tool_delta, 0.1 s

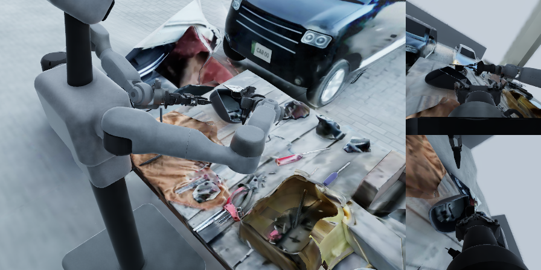R 175 843 1252, -22 32 92, 18 -91 36, 5. L 21 820 1145, 98 17 13, 19 -43 -88, 89. Camera 1029, 0 66 75, 100 0 0

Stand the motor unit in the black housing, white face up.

R499496505500499497495 L497501499500499499501
